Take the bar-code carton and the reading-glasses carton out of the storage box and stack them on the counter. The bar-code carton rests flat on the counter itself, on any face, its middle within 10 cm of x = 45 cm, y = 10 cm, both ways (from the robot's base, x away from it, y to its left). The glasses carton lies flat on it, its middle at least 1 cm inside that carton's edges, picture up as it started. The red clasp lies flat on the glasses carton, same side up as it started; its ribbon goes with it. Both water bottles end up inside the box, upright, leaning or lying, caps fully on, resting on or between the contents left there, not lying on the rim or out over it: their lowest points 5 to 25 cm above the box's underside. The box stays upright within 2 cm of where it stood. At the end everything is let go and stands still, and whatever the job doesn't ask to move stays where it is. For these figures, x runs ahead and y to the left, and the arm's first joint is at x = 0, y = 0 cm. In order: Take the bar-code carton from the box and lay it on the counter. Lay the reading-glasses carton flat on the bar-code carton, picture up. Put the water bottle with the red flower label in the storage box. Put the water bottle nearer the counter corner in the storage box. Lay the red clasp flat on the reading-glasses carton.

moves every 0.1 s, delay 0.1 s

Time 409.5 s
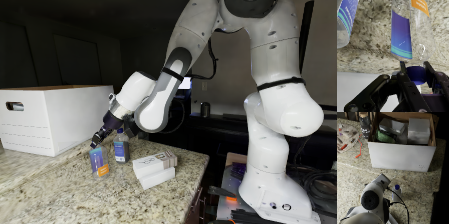C513 R427562375435575509488501401030e552449360

R494499500499501500471
R494499500
R494499500
R494499500
R494499500
R495487500
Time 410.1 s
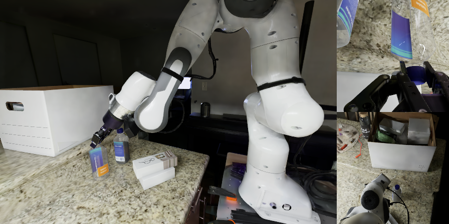C513 R426562375435575509488501401030e552449360

R497474500
R499460502
R504448503
R508440503
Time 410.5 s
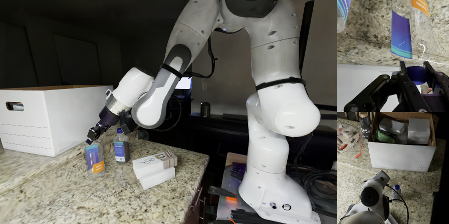C513 R423554375433574508487499401030e555448360

R511438501
R513439497501498497490
R513441497501498497490
R512460499501499497490
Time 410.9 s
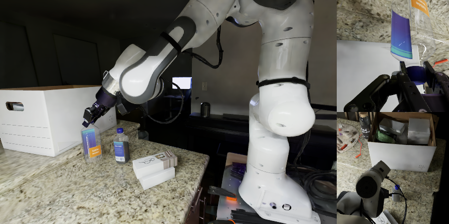C513 R423536375433574509487500401030e565444357

R511478500
R511493500
R509501501500499497490
R509502501
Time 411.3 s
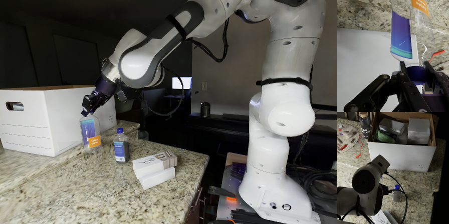C513 R423530375433574509487500401030e570443355

R508502501
R508502501
R508502500
R508502500
R508502500
R508502500
R508502500
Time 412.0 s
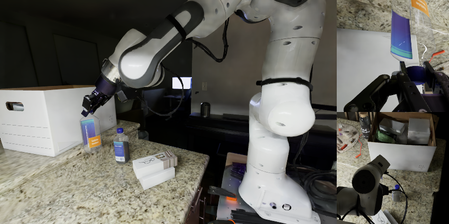C513 R424530375434574509487500401030e570443355

R507501500
R506499500
R505498500
R504498500
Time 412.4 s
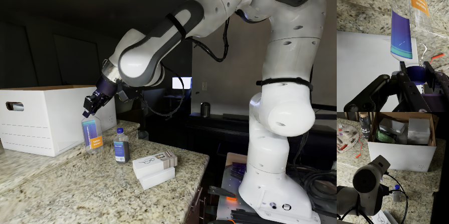C513 R425531375435575508488500401030e571443355

R503499500
R503501500
R502501500
hold
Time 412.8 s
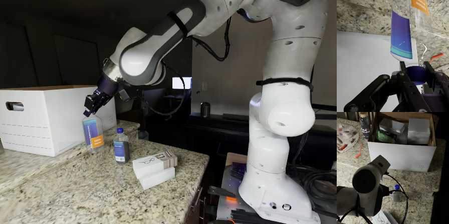C513 R426530375435576508488500401030e572443355

hold
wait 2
R500486511500502500490
R501471521499503500490
R502453533499505500490
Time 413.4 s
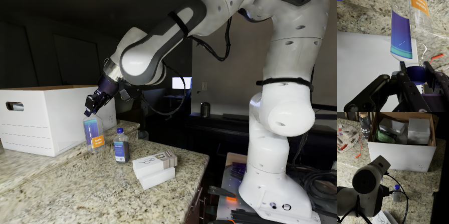C513 R426529376435576509487500401030e574443355

R502439540499506500490
R502433543499506500490
R502433544498506500490
R501435544498506500490
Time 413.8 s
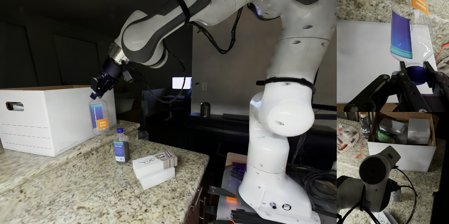C513 R429510389436576512480499402030e580442354

R499437544498506500490
R498438544499506500490
R497438545499506499490
R496438546499506499490
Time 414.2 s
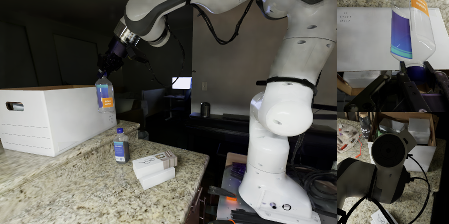C513 R431491401436576515474497403030e584442354

R495437548499507499490
R493439550499507499490
R490441552499507499490
R478449556500508499490
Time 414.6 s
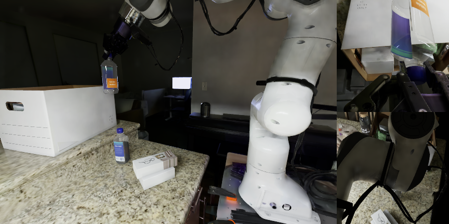C513 R434471413437576517469495405030e582442356

R468457560500508500490
R457473558501508501490
R450486556501508501490
R450495548501507501490
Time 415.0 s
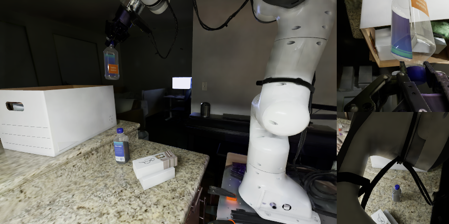C513 R430459426436574520464494407030e574443361

R449500545500507501490
R449502544501507502490
R453502541501507502490
R452503542501507503490
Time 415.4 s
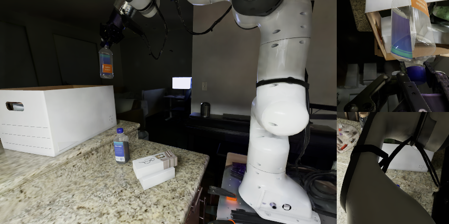C513 R419459436436573523461494408030e562446367

R451503543501507503490
R453503541501507503490
R452508541501506502490
R451512542501506502490
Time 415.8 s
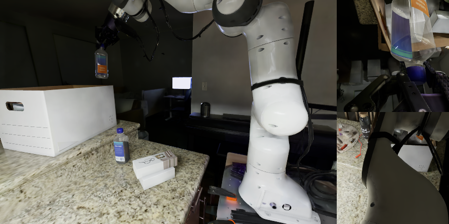C513 R411458443435571525458493410030e552451372

R457513537501506501490
R463525532499505499490
R469536526499504497490
R473545521498504496490
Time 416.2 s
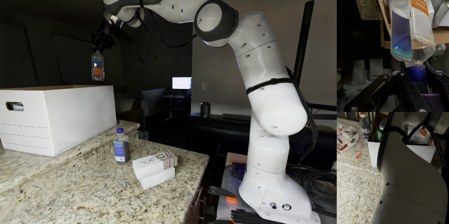C513 R402462450435572526456493410030e542458378

R477548518498503495490
R482538515498503496490
R485534513498503496490
R487531512499503497490
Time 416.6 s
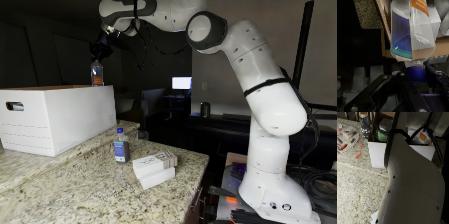C513 R398475453439576524456493411030e537463381

R488528511499503498490
R489528511499503498490
R490526510500503499490
R491524510500503499490
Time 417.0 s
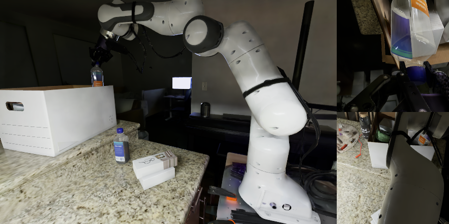C513 R397480454441577523455492411030e535465382

R492520509501503500490
R492520509501503500490
R493520509501503501490
R492520509501503501490
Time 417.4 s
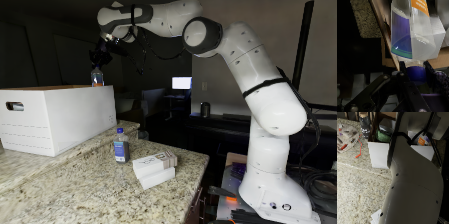C513 R396483454442578522455492411030e534465382

R492521509501503501490
R493519508501503501490
R493515508502503501525
R493512508502503501525
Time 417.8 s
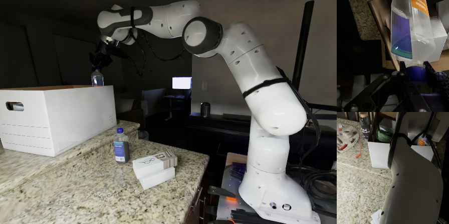C513 R396486454442579522455492411030e534465382

R494510508502503501525
R494510508502503501516
R494510508502503501506
R494510508502503501500
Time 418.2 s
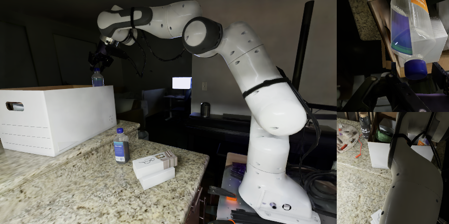C513 R396486454442579522455492411055e534465382

R494510508502503501500
R494510508502503501500
R494510506
R495508505
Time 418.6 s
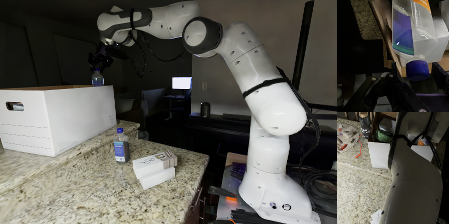C513 R395488455442578524454493412055e534466382

R496505503
R498501503
R499500502
R499500502
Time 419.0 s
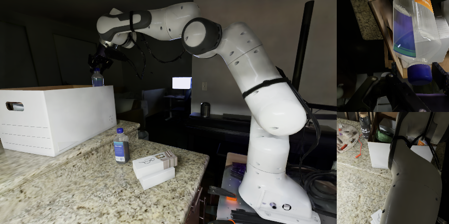C513 R395489456442578525453493412055e535465382

R499500502
R499500502
R499500502
R499500501
R498500501
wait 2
R499500501
R499500502
R499500501
R499500501
R507489498
R516477494
R527467488
R538462483
R548473475499498498506
R554487470499497496506
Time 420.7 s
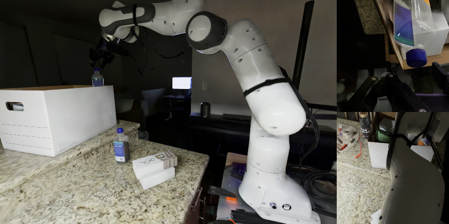C513 R400478454440576526453493412056e540460380

R557499467499496495500
R545504474499497496500
R545508474500496497500
R545510473501496497500
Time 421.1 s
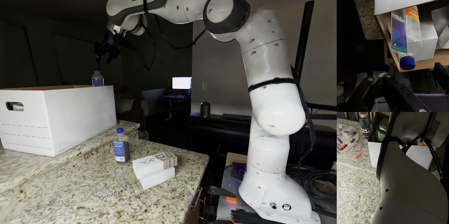C513 R410476447442578524454493411061e550452374

R549512471501495498500
R541509476501496498500
R541513474501496498500
R540517472501496499500
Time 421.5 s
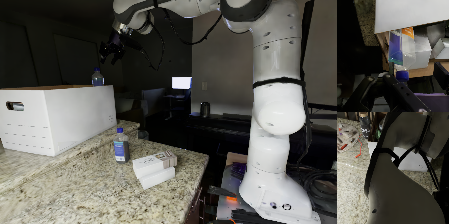C513 R421479440443579523456495410061e561447368

R541523469501496499500
R534519475501496499500
R531523475500496499500
R528527474500496499500
